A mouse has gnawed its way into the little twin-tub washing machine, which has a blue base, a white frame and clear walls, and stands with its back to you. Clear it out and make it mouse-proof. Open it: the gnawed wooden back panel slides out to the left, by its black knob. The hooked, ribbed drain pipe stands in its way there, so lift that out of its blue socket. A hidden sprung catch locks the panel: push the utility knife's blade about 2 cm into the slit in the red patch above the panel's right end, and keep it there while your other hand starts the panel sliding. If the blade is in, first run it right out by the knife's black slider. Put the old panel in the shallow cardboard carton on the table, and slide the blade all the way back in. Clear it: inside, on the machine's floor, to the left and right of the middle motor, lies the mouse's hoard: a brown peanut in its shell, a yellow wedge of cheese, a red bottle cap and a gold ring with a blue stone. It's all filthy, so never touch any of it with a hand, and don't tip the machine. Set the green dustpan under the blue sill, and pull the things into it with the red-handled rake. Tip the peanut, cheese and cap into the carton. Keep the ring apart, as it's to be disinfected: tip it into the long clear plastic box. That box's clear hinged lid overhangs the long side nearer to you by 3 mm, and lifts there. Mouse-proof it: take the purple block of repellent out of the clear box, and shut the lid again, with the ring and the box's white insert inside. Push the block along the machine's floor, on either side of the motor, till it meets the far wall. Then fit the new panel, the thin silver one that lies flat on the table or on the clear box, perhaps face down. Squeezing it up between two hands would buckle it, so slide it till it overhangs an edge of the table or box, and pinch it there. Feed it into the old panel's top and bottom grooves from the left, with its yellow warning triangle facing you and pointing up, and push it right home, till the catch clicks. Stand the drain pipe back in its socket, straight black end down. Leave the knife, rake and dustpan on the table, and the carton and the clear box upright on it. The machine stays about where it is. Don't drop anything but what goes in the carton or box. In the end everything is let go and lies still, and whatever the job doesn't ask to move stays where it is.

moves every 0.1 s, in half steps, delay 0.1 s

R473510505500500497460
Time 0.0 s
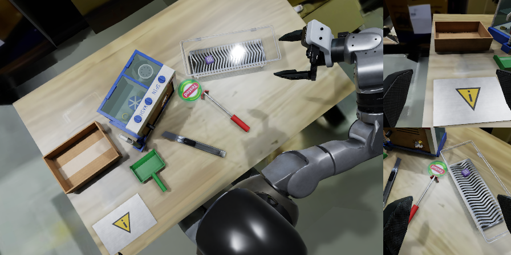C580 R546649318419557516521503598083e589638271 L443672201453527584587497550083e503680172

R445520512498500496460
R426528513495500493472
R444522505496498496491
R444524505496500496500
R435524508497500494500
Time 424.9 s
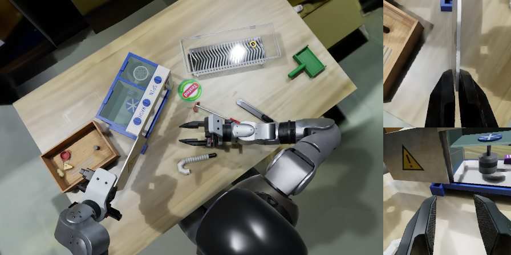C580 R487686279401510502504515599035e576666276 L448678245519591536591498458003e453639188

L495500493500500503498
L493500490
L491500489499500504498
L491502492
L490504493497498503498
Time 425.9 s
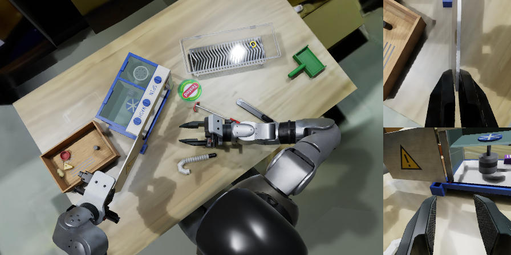C580 R487686279401510502504515599035e576666276 L447678244518592536590500457003e453639187

L496506496
L497506497
L497506497
L497506497
L497506497
L497506497
L497506497
L497506497
L497506497
L497504497
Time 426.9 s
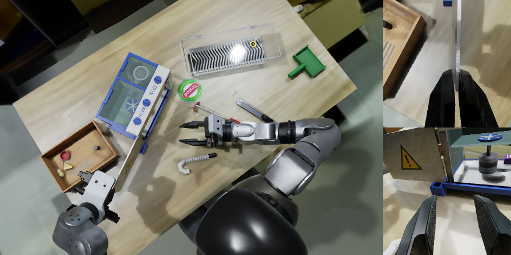C580 R487686279401510502504515599035e576666276 L446678244517592536590500457003e453639187

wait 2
L498502496
L495500493
L495500490
L494498489
L497498494499498501498
L500494503499500504498
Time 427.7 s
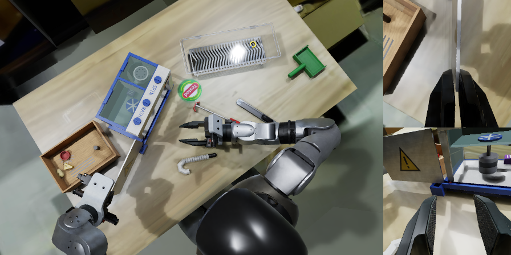C580 R487686279401510502504515599035e576666276 L445679242517592534591499458003e453639186

L500496506
L502496507499502501498
L503496506
L502494504
L504496504
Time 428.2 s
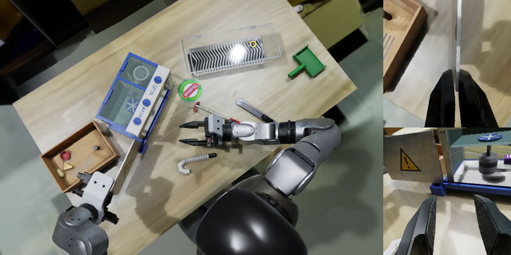C580 R487686279401510502504515599035e576666276 L445679242515593533591500459003e453639187

L504496504
L502496504
L502496504
L503496503
L502496504
L504496504
L503496503
L504496504
L503496503
L503496503
L503496503
L503496503
L503496503
L503496503
L502496504
L502496504
L502496504
L502496504
L502496504
L502496504
L502496504
L502498504
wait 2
L501496499
L501496496
L500494494
L498492493
L501492493
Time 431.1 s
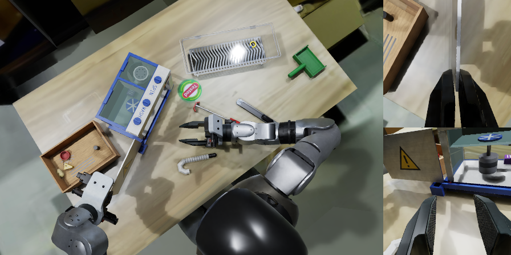C580 R487686279401510502504515599035e576666276 L445678242515593533591500458003e453638187

L500492492
L500496492
L497498492
L497500492
L497500492
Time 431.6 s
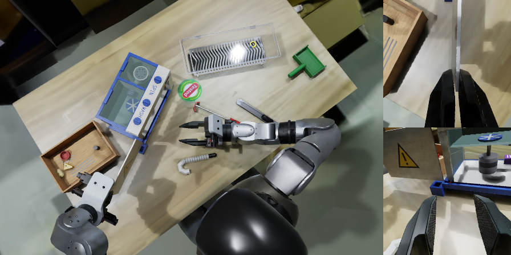C580 R487686279401510502504515599035e576666276 L446677242516593534590501457003e453638186

L497502492
L497502492
L497502492
L497502492
L497502492
L495502490
L495502490
L497502494
L498502496
L498502496
L500502494
L498502496
L498502496
L498502496
L498502496
L498502496
L498502496
L498502496
L498502496
L498502496
L498502496
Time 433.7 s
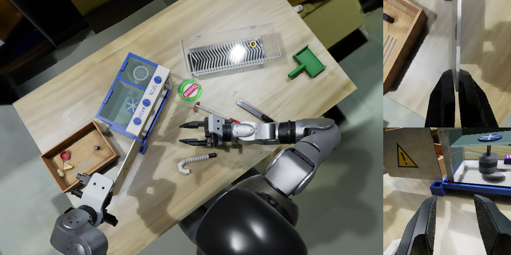C580 R487686279401510502504515599035e576666276 L445677242515593534591500458003e453637186

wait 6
L503502503
L506504505
L507504507
L509506508
L507506507
